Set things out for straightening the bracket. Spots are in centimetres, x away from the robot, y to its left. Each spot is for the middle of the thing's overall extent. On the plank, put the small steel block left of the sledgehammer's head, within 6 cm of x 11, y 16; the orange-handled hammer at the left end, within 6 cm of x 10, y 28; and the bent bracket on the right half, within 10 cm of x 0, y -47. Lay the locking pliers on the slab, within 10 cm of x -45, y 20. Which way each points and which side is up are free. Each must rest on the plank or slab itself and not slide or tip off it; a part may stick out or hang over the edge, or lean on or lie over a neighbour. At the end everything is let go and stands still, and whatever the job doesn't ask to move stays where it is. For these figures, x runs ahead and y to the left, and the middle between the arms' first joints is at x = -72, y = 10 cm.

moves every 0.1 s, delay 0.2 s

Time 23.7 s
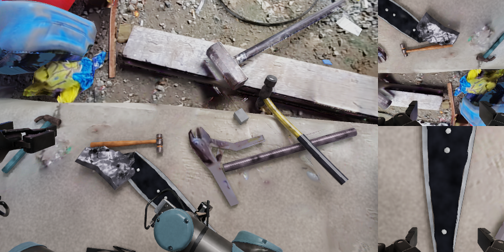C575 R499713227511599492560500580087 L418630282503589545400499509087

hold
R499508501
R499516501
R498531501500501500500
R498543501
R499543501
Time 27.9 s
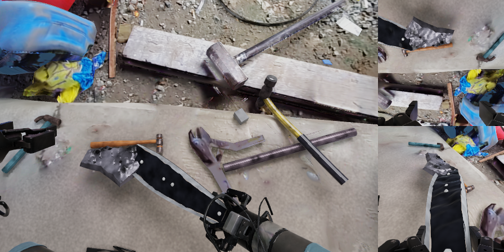C575 R507685243438572531545500589066 L418630282503589545400499509087

hold
hold
hold
hold
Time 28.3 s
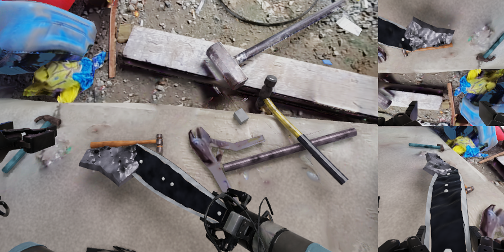C575 R507684243438572531545500589066 L418630282503589545400499509087

R505497506500503500490
R510494513500506500490
R521488527500514500490
R531482540500520500490
R541480552500527500490
R547479560500532500490
R553481567500538500490
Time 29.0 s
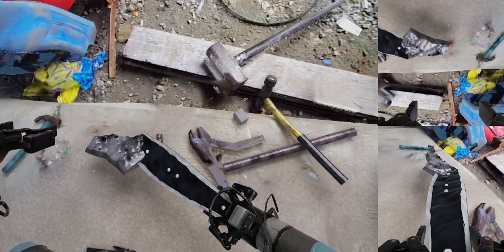C575 R512681250442572539555500583066 L418630282503589545400499509087

R557483572500544500490
R563486580500552500490
R568487586500559500490
R572488592501566500490
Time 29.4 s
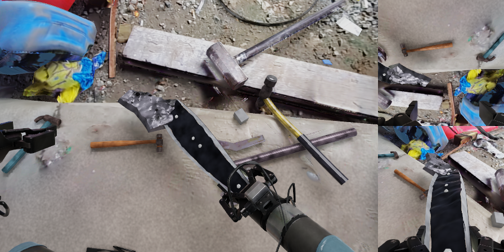C575 R524677267458572555579500561066 L418630282503589545400499509087

R575489596501571500490
R575491597502573500490
R574492596502573500490
R574494596503573499490
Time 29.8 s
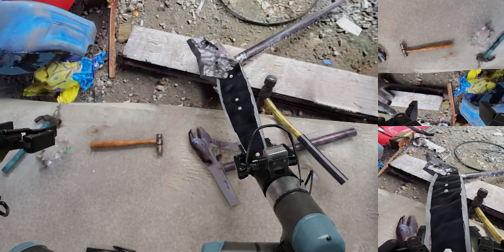C575 R541675289493573567599500511066 L418630282503589545400499509087

R574496596502573499490
R574498596502573498490
R574500596501573498490
R571501592501571498490
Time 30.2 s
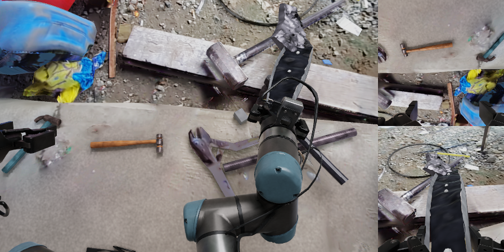C575 R558674313533573560587500451066 L418630282503589545400499509087

R568502588501569498490
R562504577501564498490
R555505568500560497490
R548509557500556497490
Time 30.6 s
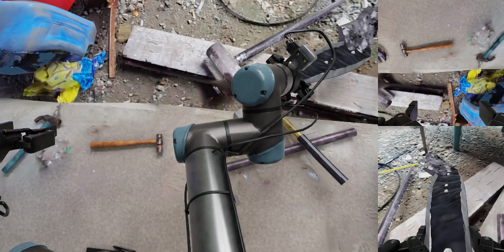C575 R574675336560573531545500411066 L418630282503589545400499509087

R543513550500553498490
R537519542500547498490
R532523535500543498490
R525532526499532499490
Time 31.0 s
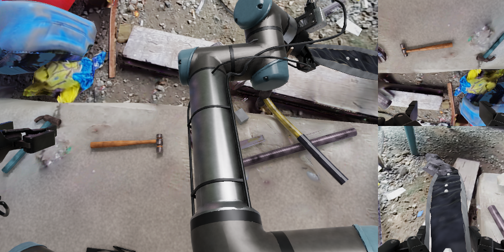C575 R585677350568573501500500400066 L418630282503589545400499509087

R519540519499524500490
R514558513500515502490
R510573509501510504490
R507585507502506506490
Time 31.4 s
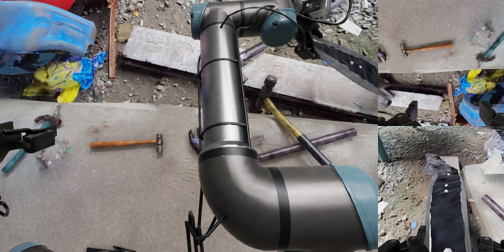C575 R590685357566573483475500403066 L418630282503589545400499509087

R505591505502504508490
R504585502502502508490
R503576500502501509490
R502565499502500508490
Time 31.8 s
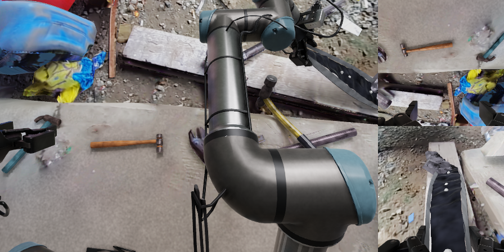C575 R592705359561577481470501405066 L418630282503589545400499509087

R501557499502500508490
R500549498502500508490
R500543498502500508490
R500534498501500506490
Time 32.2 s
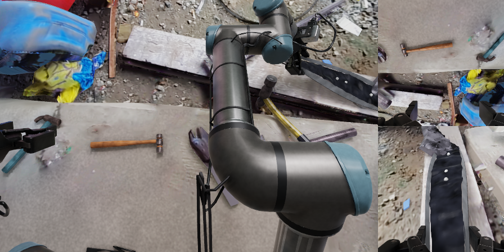C575 R592719360556581483469501405065 L418630282503589545400499509087

R501527498501500505490
R501518498500500503490
R501512498
R501508498
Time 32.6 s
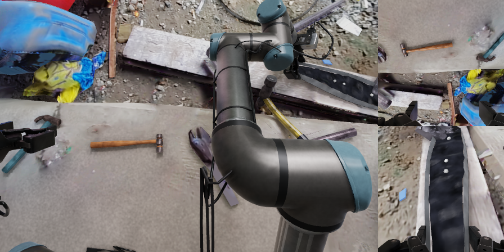C575 R591727360551584484469501405065 L418630282503589545400499509087

R501505497
R501504497
R501503497
R501502498
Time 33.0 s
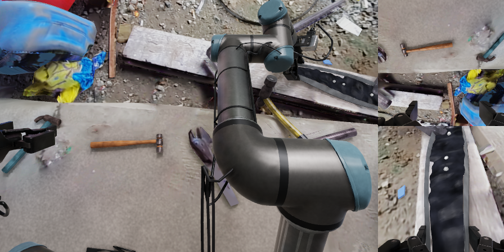C575 R591728360551585484469500405065 L418630282503589545400499509087

hold
hold
hold
R501499500500500500523 L502506501499503500461
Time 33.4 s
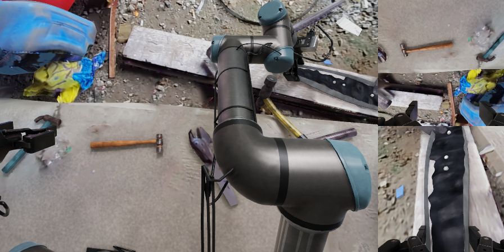C575 R592729359551585484469500405065 L418630282503589545400499509087

R501498500500500500523 L503513502498506500461
R501497500500500500523 L507526503496513501461
R500497500500500500523 L510538504494518501490
R500486501500500500520 L514554506491526502470
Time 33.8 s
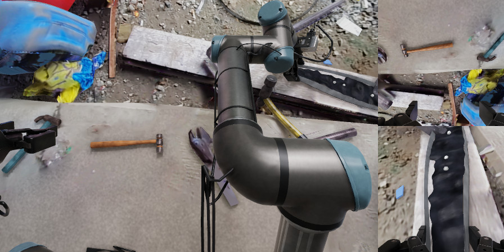C575 R592729359551585483469500405067 L418632282504589544401499512078

R499476501501500500505 L517566507489532503486
R496453500502503503500 L519576509488537504500
R493432498503507505500 L521583509488540506500
R476420485506514510500 L521587509488542507500
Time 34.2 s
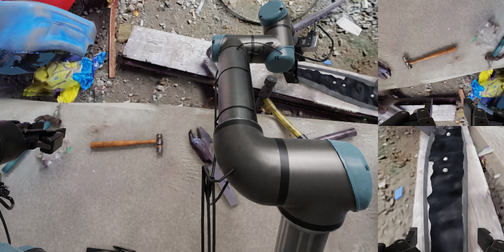C575 R592726358551584483469499405087 L422645284512593536406499533048

R460413473508520515500 L522590509488543508500
R438427457511527519476 L522591509488544509500
R422443445514532522476 L521591509489544510500
R410465436516535523476 L522591509490544511500
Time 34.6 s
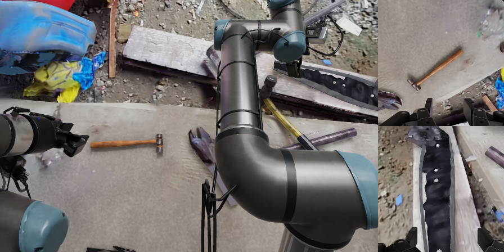C575 R586708354540589481458500409087 L427665287516596521423499564048

R402481431518536523490 L522591509491544512500
R400497430520536521488 L521589509492543512500
R399509429520534519500 L520586509494542513500
R408521435518529516500 L517577508495538512500
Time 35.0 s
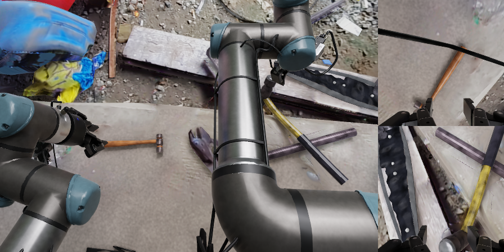C575 R565701338518597485433500425063 L432687289512599508451499587048

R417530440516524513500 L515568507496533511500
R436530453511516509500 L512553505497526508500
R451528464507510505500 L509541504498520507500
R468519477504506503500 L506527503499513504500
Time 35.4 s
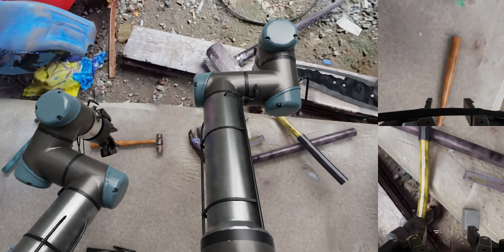C575 R544707323503600496418500443063 L436705292504600501480500598048

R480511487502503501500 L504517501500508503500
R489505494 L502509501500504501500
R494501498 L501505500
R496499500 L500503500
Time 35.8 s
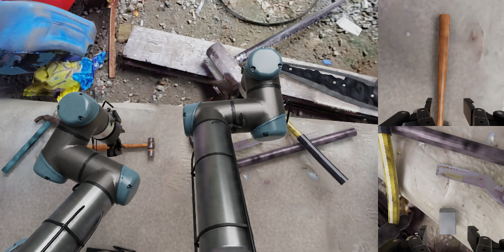C575 R537712317501600499415500447063 L437711292500600500490500600048

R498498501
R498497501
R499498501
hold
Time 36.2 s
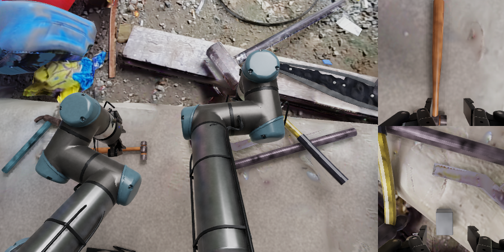C575 R536712317501600499415500448063 L438712292500600500491500600048

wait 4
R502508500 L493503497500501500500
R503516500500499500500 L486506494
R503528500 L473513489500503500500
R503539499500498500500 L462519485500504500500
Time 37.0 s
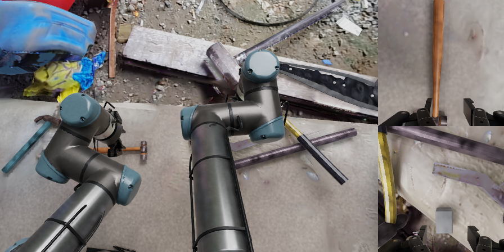C575 R536712317500600500415500447063 L437712292500600500491500600048

R503539499 L459528484500504500500
R502536499 L459535484
R501529499 L469535488
R501522499 L479534491
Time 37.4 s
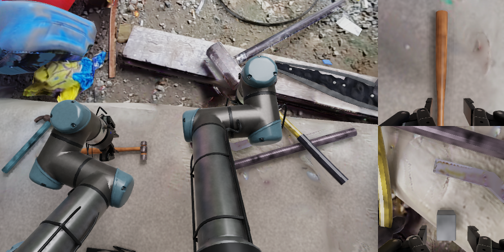C575 R537720317500600500416501446063 L428717288500600500494500600048

R501515499499500500460 L488527495
R501509499499500500460 L494521497
R500505499499500500460 L497514499500500500460
R500502500 L499508500500500500460
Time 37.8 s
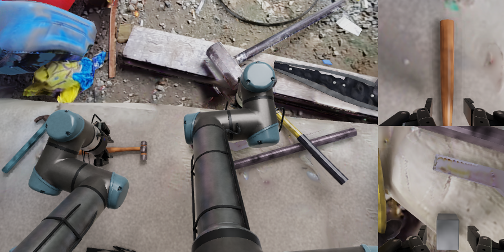C575 R537725317500600500416500446063 L423725286500600500495500600048

R500500500500500500460 L499503500500500500460
R500500500500500500464
R500494500500500500467 L500499500500500500461
R500488500500500500467 L500499500500500500477
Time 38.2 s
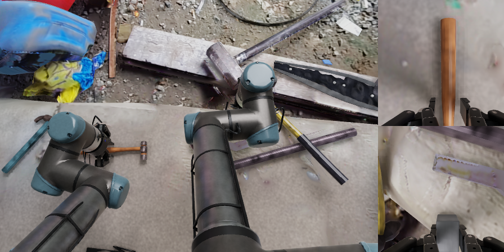C575 R537725317500600500416500446033 L423727286500600500495500600023

R500476500500500500467 L500493500500500500480
R500466501 L500487500500500500480
R500464501 L500475501501500500480
R500466501 L501465502
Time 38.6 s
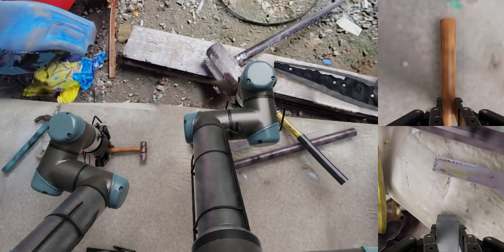C575 R537722317500600500416500446033 L423726286500600499495501600020

R500475500 L501464502
R500484500 L501465501
R500491500 L501475501
R500495500 L501483501
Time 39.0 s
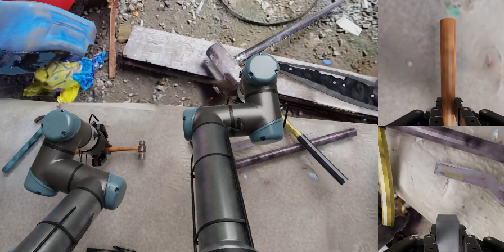C575 R537715317500600500416500446033 L423719286500600500495500600020

R500497501 L500490501
R500498501 L500494502
L500496502
L500497502
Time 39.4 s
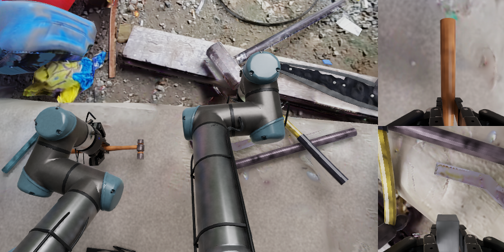C575 R537713317500600500416500446033 L423715286500600500495500600020

L500498502
hold
hold
hold
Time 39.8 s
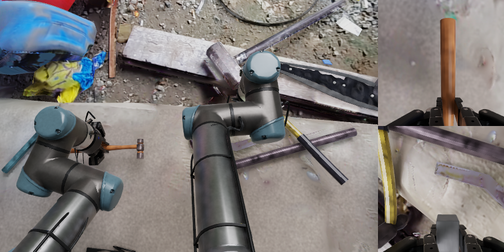C575 R537713317500600500416500446033 L423715286500600500495500600020

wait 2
L501492505
L502483511
L506471530499501500490
L509462548499502500490
L513463573499504500490
L516468592500506500490
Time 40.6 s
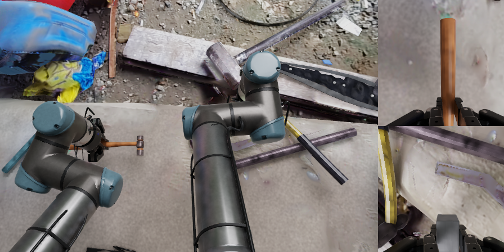C575 R537713317500600500416500446033 L424710291500600500495500600020

L518478606500509500490
L520487615500510500490
L520494619500512500490
L521498621500512500490
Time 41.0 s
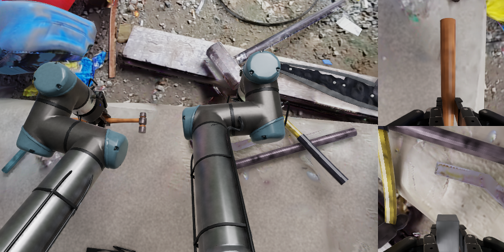C575 R537713317500600500416500446033 L427702313500600500501500600020

L521501622500513500490
L521502623500513500490
L521503623499513500490
L520504623499512500490
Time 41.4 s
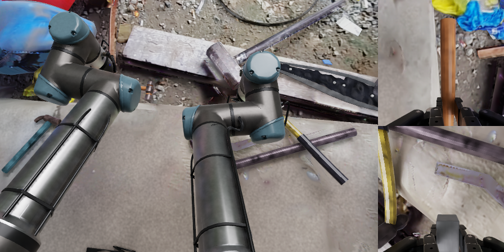C575 R537713317500600500416500446033 L432701343500600501511499599020

L520516620499511500490
L519527616500510500490
L516549596500507500490
L513567577500505500490
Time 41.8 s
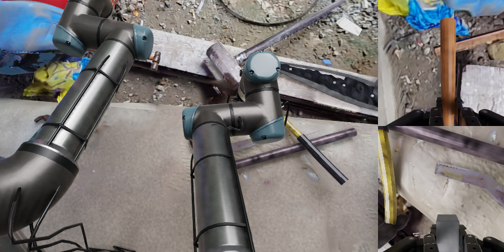C575 R537713317500600500416500446033 L436703373500600500521500598020

L508570550
L505568530
L502553516
L501540508
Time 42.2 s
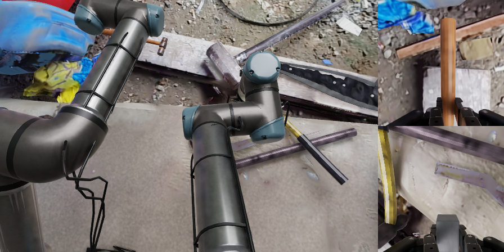C575 R537713317500600500416500446033 L439717390500600500525500597020

L500525503500500500528
L500514501500500500528
L500507500499500500528
L499504499499500500528
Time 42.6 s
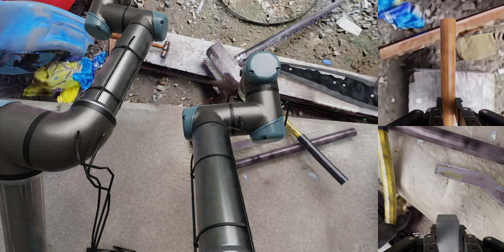C575 R537713317500600500416500446033 L439725392500600501525499597020

L499495499499500500525
L500486499499500500509
R497493504 L497467496
R494485508 L495449493
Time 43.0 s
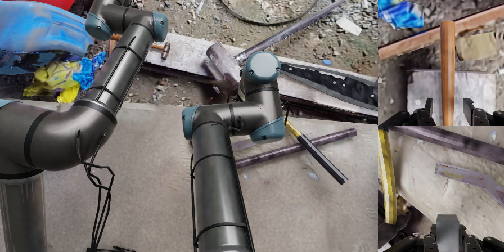C575 R537713317500600500416500446033 L439726392500600500526500597048

R485475521500498500490 L484432480
R476467533500496500490 L474421468
R463467551500490500490 L462420452
R453471565500485500490 L452423439
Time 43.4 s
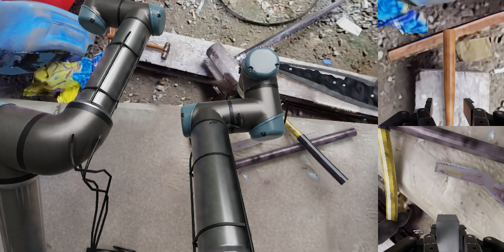C575 R535710320500600500416500445033 L437713390500600500526500597048

R444479576500479500490 L445427431
R439486583500474500490 L441430426
R436492587500471500490 L440432424
R434496588500468500490 L439433423
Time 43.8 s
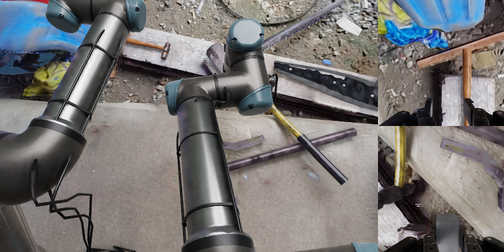C575 R523703335500600500424500435033 L426694376500600500526500597048

R433499589500467500490 L444439428
R433500589500467500490 L448444433
R433504590500468500490 L459455446
R433506590500469500490 L467465457
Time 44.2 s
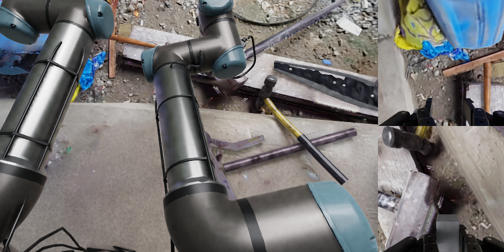C575 R507702357500600500444500417033 L412678358500600500526500597048

R436520585500473500490 L479478471
R439533581500476500490 L487487482
R451549564500483500490 L493494489
R463561548500489500490 L497498494
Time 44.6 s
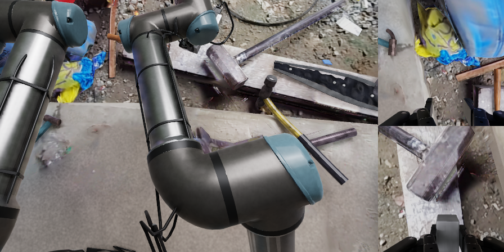C575 R491704378500600500466500406033 L405670349500600500526500597048

R476559530500494500490 L498500496
R486554517 L499500497
R492542509 L500501498
R496532505
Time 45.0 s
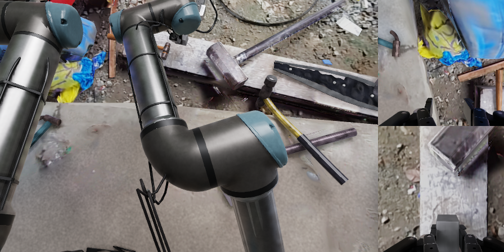C575 R483717389500600500474500403033 L404669347500600500526500597048

R498521502
R499514500
R499508500
R499505500
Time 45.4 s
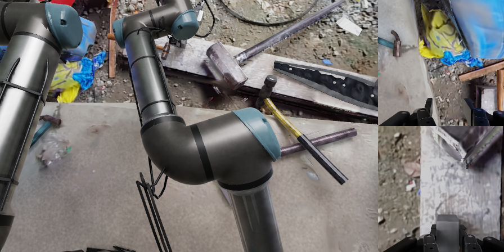C575 R482724390500600500475501403033 L404669347500600500526500597048

R499503500
R499503500
R499502500
hold
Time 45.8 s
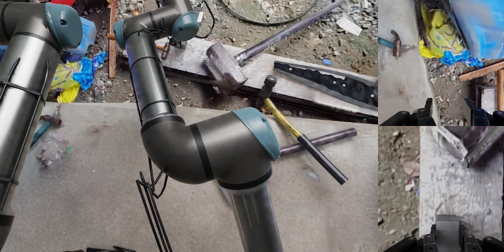C575 R482725390500600500475500403033 L404669347500600499526500597048

hold
hold
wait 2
R500498500500500500530
R500498500500500500530
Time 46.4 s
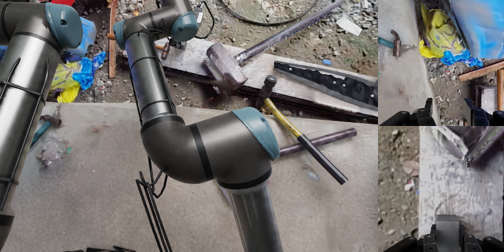C575 R482725390500600500475500403033 L404669347500600500526500597048

R500497500500500500530
R500497500499500500530
R500487499499500500525
R500478499500500500511
